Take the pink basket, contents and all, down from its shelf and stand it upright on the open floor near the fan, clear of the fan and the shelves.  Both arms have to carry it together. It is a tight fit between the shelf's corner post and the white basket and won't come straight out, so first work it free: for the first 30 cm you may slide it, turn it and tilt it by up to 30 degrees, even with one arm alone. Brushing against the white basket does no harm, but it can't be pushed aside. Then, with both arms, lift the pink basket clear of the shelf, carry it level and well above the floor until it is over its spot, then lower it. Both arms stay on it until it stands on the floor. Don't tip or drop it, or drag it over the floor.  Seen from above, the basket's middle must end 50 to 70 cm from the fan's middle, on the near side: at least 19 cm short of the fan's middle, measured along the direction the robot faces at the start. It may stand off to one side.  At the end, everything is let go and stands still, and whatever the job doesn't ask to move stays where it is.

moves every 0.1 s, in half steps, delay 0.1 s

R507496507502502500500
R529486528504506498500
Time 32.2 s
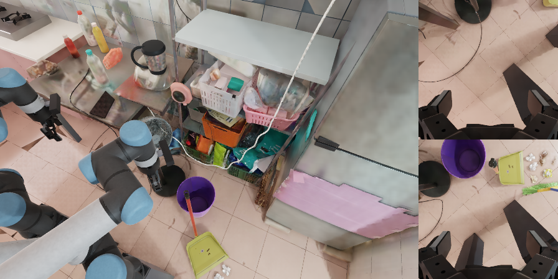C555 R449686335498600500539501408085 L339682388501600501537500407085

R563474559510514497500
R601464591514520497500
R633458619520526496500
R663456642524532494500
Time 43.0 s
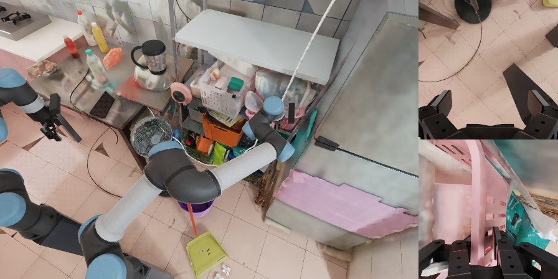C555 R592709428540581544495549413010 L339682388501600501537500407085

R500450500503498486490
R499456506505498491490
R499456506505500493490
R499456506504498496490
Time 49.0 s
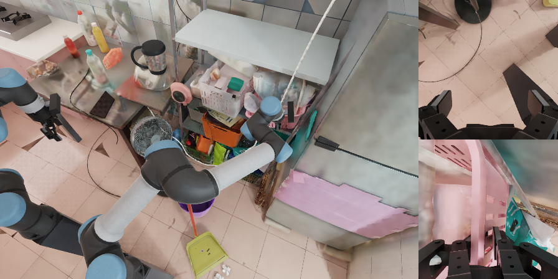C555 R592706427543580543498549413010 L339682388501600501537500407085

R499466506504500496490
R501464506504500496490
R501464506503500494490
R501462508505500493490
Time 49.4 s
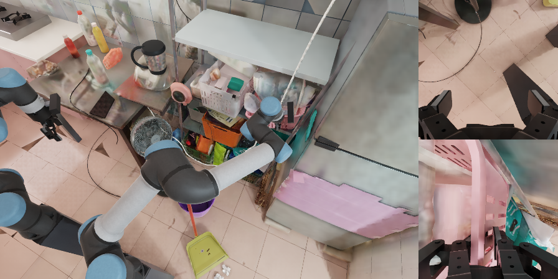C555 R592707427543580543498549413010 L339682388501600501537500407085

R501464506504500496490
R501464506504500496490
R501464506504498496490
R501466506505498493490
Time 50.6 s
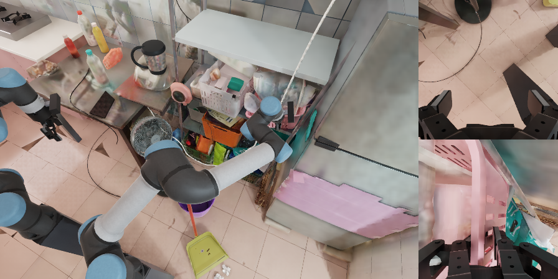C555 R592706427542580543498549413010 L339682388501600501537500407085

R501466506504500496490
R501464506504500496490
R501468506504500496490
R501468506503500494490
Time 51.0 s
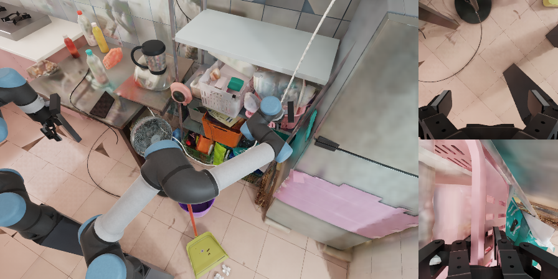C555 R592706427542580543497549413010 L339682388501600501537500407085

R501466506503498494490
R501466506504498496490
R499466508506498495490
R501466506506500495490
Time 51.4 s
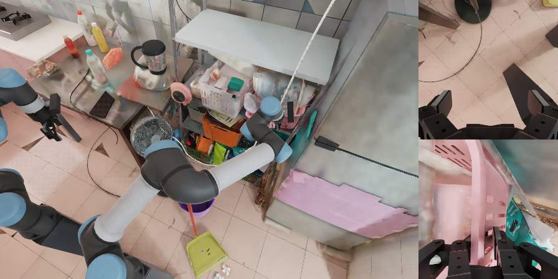C555 R592706427542580543498549413010 L339682388501600501537500407085

R503466506503500494490
R503464506504500496490
R503464506504500496490
R501468506504500496490
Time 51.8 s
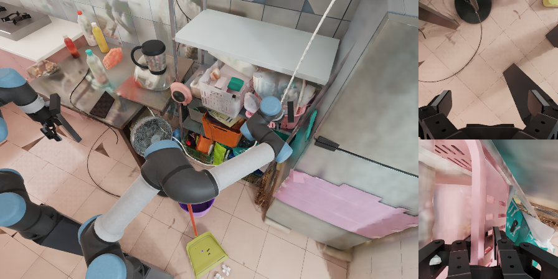C555 R592706427542579543498549413010 L339682388501600501537500407085

R501468506504500496490
R501468506504500496490
R501468506504500496490
R501468506504500496490
R501468506504500496490
R501468508506500495490
R501468508504500496490
R501468508504500496490
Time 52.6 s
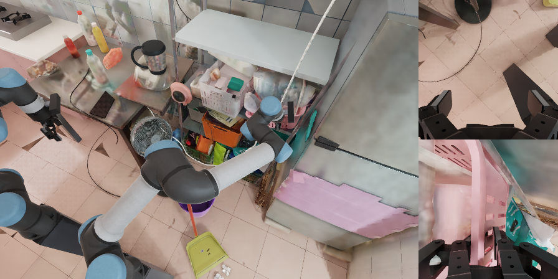C555 R592706427543579543497549413010 L339682388501600501537500407085

R501468506504498496490
R499470506504498496490
R499472506504498496490
R501470506504500496490
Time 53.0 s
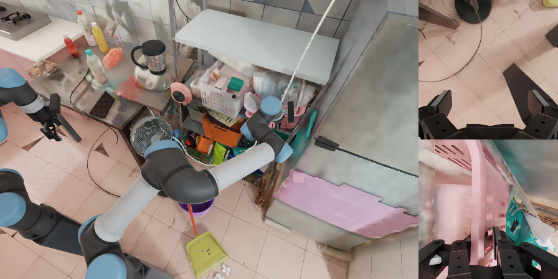C555 R592706427542580543498549413010 L339682388501600501537500407085

R501468506504500496490
R501468506504500496490
R501468506504500496490
R501468506503500494490
R501468506503500494490
R501468508503500494490
R499464508506500495490
R496464500501498492490
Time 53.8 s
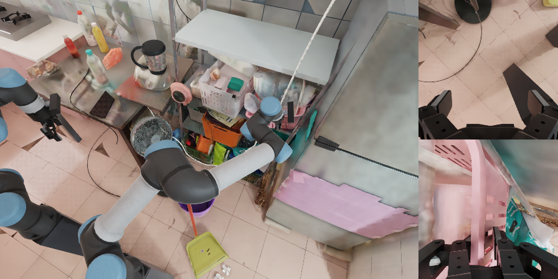C555 R592706427543579543498549413010 L339682388501600501537500407085

R491466493495498488490
R489464485494498482490
R485464485496498480490
R480470482500498482491
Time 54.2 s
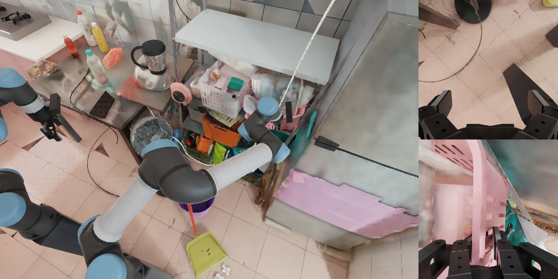C555 R590706424547578540501545411009 L339682388501600501537500407085

R480474482501500488491
R480476480503502492491
R480482480501502494491
R482484476
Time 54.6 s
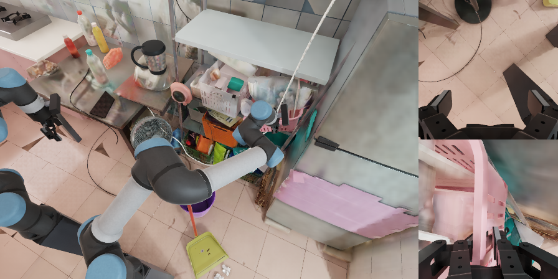C555 R587706420551576540503545411009 L339682388501600501537500407085

R482486476
R484488475502502498491
R484488473
R486488473
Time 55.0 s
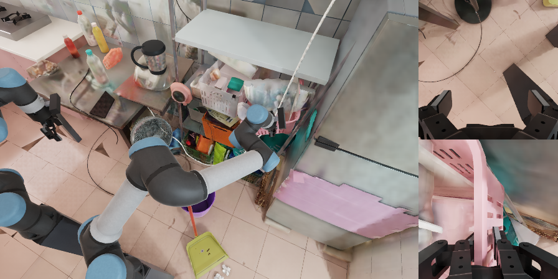C555 R584708416552576539502545411010 L339682388501600501537500407085

R483486471502504500490
R485488469
R485486467502504502491
R487484469502502502491
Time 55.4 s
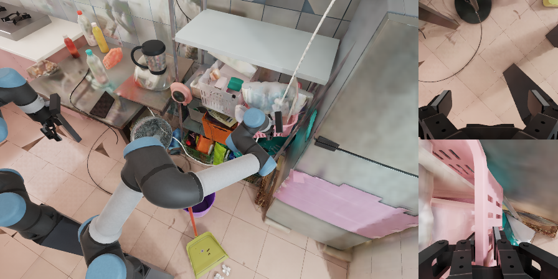C555 R580709411551577539501545411009 L339682388501600501537500407085

R485484469504504502491
R485484471504504502491
R488480479
R490478481504500502491
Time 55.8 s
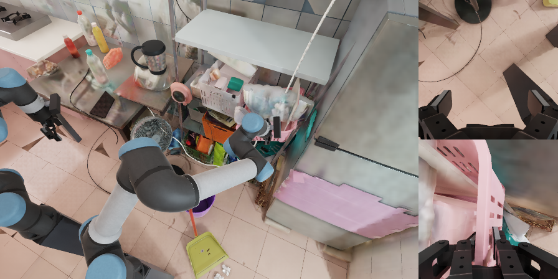C555 R577711406549578538497545411008 L339682388501600501537500407085

R486480479504500504492
R484482475505500506492
R482480476504500504492
R484480475504500504492
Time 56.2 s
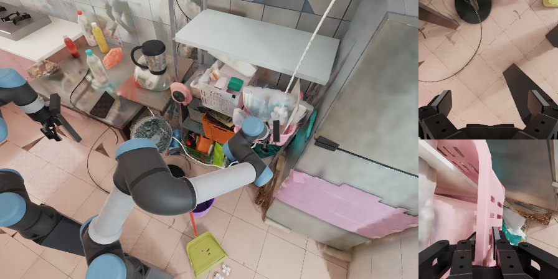C555 R574712402545580539495546411008 L339682388501600501537500407085

R489478485
R489480485504500504492
R486480483506498503492
R484482475507498507492
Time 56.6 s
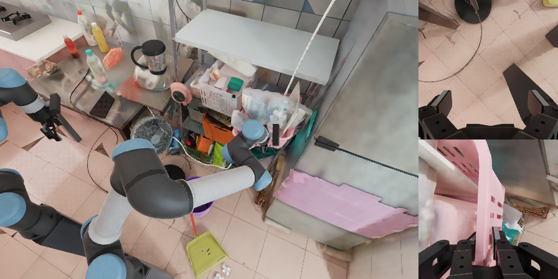C555 R571714398541582540493547412008 L339682388501600501537500407085

R484482477507496505492
R486480479507498505492
R486480481507498505492
R488478483507498505492
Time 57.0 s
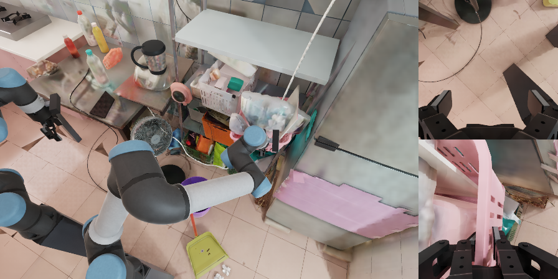C555 R568715394535583542491548413008 L339682388501600501537500407085

R493476491
R495474490504498500491
R497476490504498500491
R495476486504496502491
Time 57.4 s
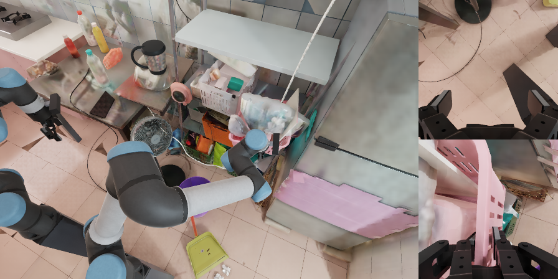C555 R567716391532584544490549413009 L339682388501600501537500407085

R495478488
R495476490504498500491
R497476492504498500491
R497476494
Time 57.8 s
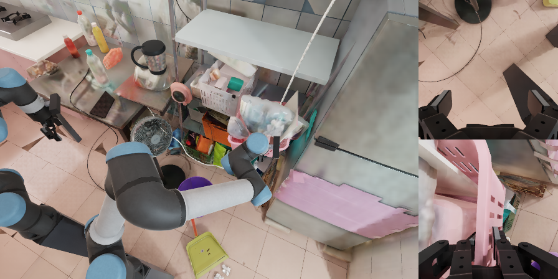C555 R565717388529585545490549413009 L339682388501600501537500407085

R499476494504498500491
R497476494504498500491
R500476496
R500476496504498500491
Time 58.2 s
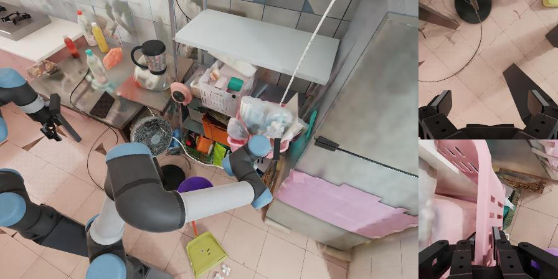C555 R564717387526585545490549414009 L339682388501600501537500407085

R500476498
R500478496
R500478498
R500478498504498498491
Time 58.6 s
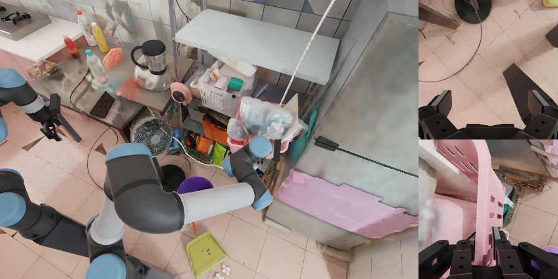C555 R564717386525585546490550414009 L339682388501600501537500407085

R500478498
R500478498502498500491
R500478498
R500480498
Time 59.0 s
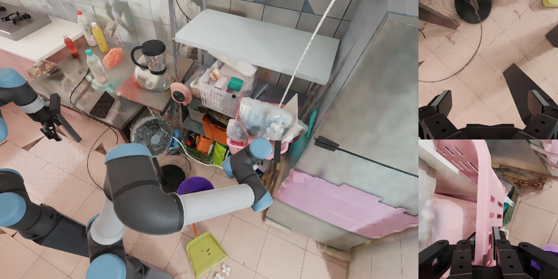C555 R564718385523586546490549414008 L339682388501600501537500407085

R500480498504498498492
R500480498
R500478498
R500478498
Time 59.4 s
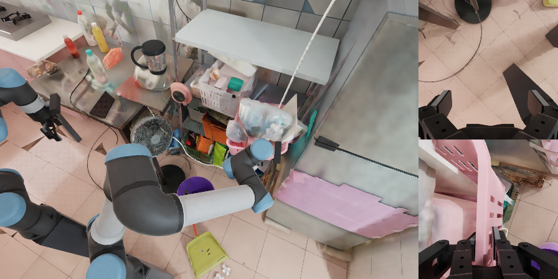C555 R563718384523585547490550414008 L339682388501600501537500407085

R500478500
R502478502
R502478504
R502478504
R502478504
R502478504
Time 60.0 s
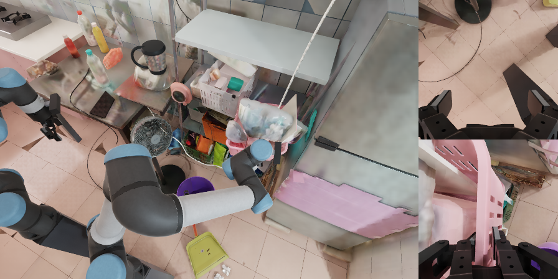C555 R563717384523585547490550414009 L339682388501600501537500407085

R502482504
R502488502
R502490502
R502492502
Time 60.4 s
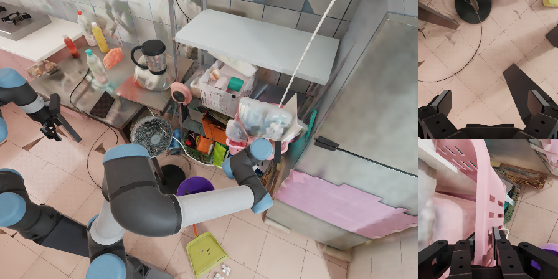C555 R563716384523585548491551414009 L339682388501600501537500407085

R502494502
R500494502
R500494502 L509496505
R500496502 L534486517502494496500
L574474538501488490500
L618460558502480482500
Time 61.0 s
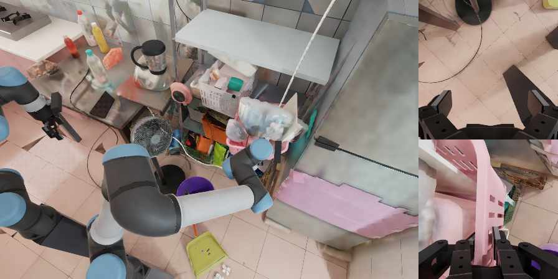C555 R563716384524585548491551414009 L344680391503600501540500408085

L659452574500476478500
L694448587500470474500
L727452596497468470500
L754458602495464466500
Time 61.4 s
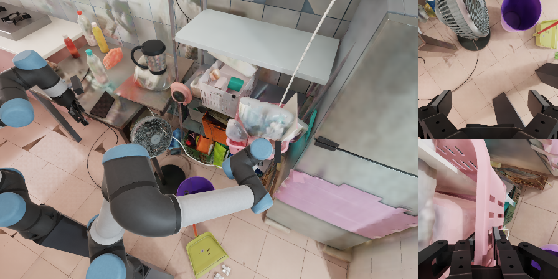C555 R563716384524585548491551414009 L376671406518598503554493416085

L776470602491464463500
L792486598486464461500
L799506590484464459500
L800526576480466460500
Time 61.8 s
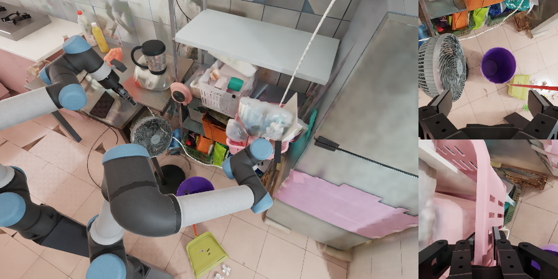C555 R563716384524585548491551414009 L427668424541591504568473432085

L791544560477468462500
L777562546473472462500
L756576529471476464500
L730586514471480466500
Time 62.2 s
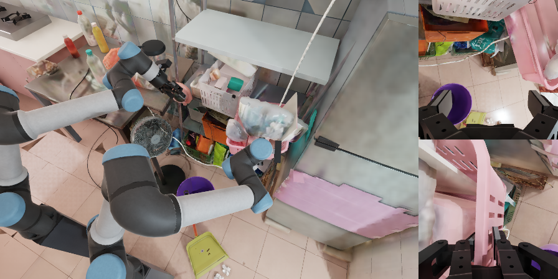C555 R563715384524585548491551414009 L478677433561579500569447451085

L701592500471484472500
L670592489474486476500
L639588484476490478500
L607576480480492482500
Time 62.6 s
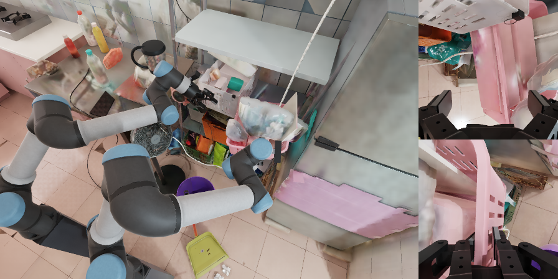C555 R563715384524585548491551414009 L510692433574567494562429467085

L575562481485494487500
L545540486489496493500
L519520492
L508508497
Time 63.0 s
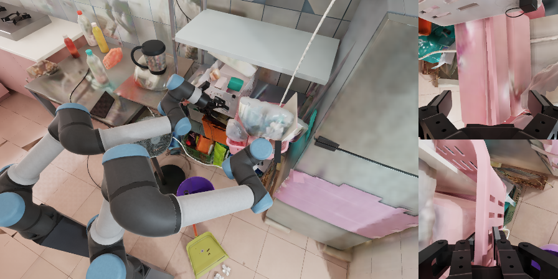C555 R563715384524585548491551414009 L520700431578562492558423475085

L502504498
hold
hold
hold
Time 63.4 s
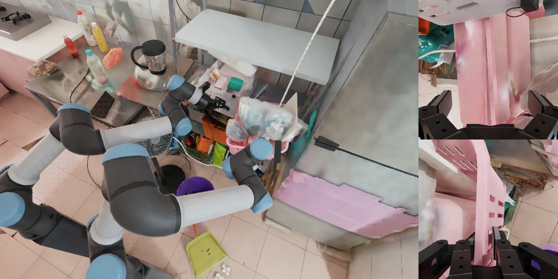C555 R563715384524585548491551414009 L520700430578562492558423475085

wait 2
L510508497500502502460
L520514494500502502460
L530518493500500502460
L529520491500500502465
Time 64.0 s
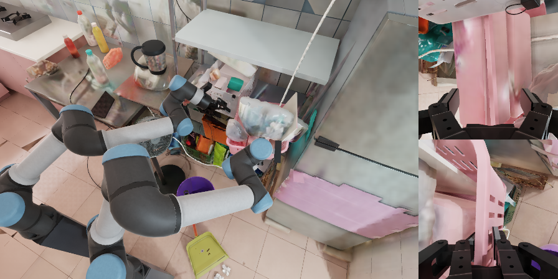C555 R563715384524585548491551414009 L523701430578562491559423474055

L528518494500500502479
L526518494500500502491
L520514496
L518514498
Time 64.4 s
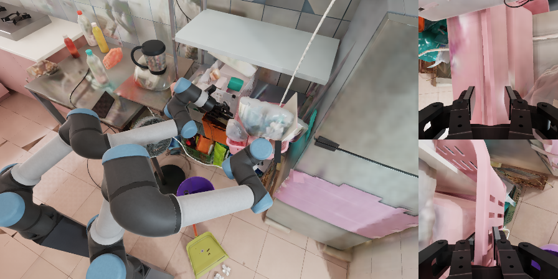C555 R563715384524585548491551414009 L528704428577563491559424474034

L516514499
L516514499
L514514499
L514512499
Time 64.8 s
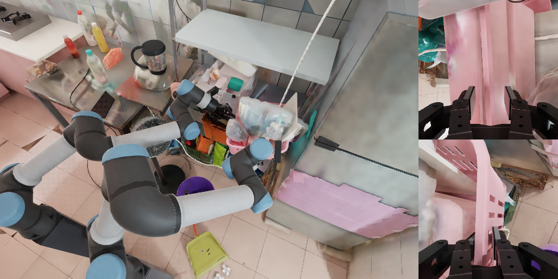C555 R563715384524585548491551414009 L530706428577563491559424474034

L512512499
L512510499
L510510501
L510510501
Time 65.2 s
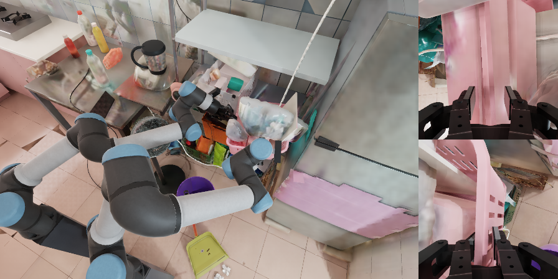C555 R563715384524585548491551414009 L532708428577563491559424474034

L506508499
L506508499
L506506499
L506508501
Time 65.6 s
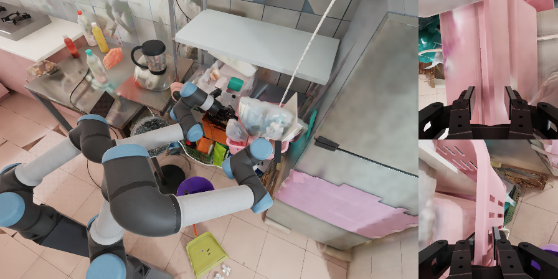C555 R563715384524585548491551414009 L533709428577563491559424474034

L506506501
L504506502
L504506500
L504506500
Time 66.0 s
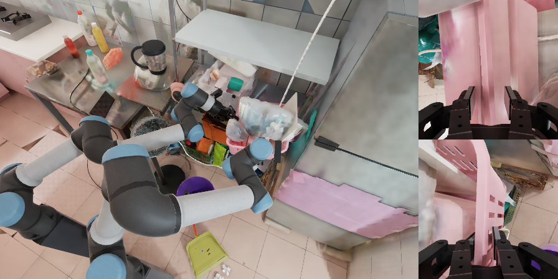C555 R563715384524585548491551414009 L534709428577563491559424474034

L506506499
L504506502
L504506502
L504506502
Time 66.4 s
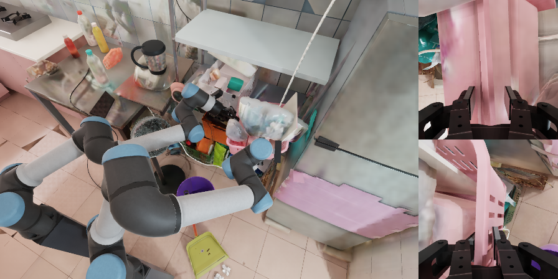C555 R563715384524585548491551414009 L535710427577563491559424474034

L506506499
L504506500
L504506500
L502504502500500502466
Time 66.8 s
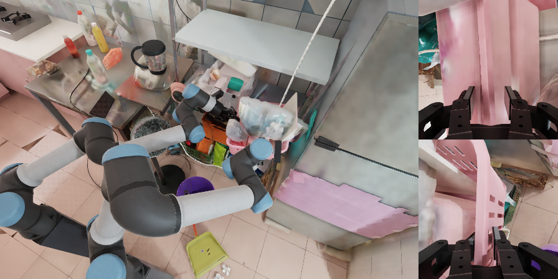C555 R563715384524585548491551414009 L536710427577563491559424474034

L502504502500500502466
L500502502500500502467
L500502500500500500482
L502500498502500500483
